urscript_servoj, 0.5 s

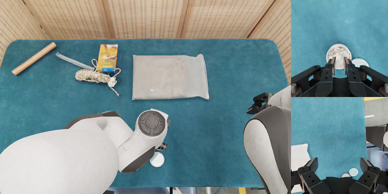R joints 1 -41 -1 -152 0 112 46, 334 -247 316, 2 1 -100, -100 1 -2, 85. L joints -5 1 -32 -162 1 163 -70, 289 27 55, 0 0 -100, -23 -97 0, 18. Camera 164 23 869, 37 6 -93, 15 -99 0
servoj([0.0190, -0.7225, -0.0116, -2.6587, 0.0006, 1.9567, 0.7966]) # right
rq_move(0) # right
servoj([-0.0814, 0.0153, -0.5656, -2.8326, 0.0240, 2.8425, -1.2241]) # left
rq_move(202) # left

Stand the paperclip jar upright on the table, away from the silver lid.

servoj([-0.0805, 0.0153, -0.5659, -2.8326, 0.0240, 2.8425, -1.2241]) # left
rq_move(5) # left
